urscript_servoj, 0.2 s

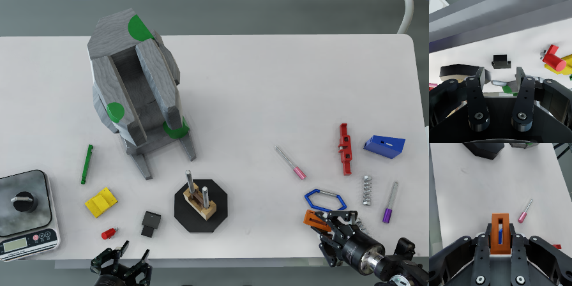R joints 14 -53 15 98 7 -2 8, 276 -219 80, 54 49 -69, 84 -18 52, 29. L joints 15 38 -25 -104 -36 -9 -33, 203 201 51, 70 -27 -66, 36 93 0, 48. Camera 141 18 1183, 28 1 -96, 2 -100 0
servoj([0.2408, -0.9262, 0.2610, 1.7085, 0.1178, -0.0377, 0.1452]) # right
rq_move(171) # right
servoj([0.2610, 0.6709, -0.4391, -1.8175, -0.6258, -0.1606, -0.5690]) # left
rq_move(114) # left

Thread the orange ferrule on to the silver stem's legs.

servoj([0.3200, -0.9614, 0.2067, 1.7555, -0.1181, -0.1151, 0.1025]) # right
rq_move(255) # right
rq_move(117) # left
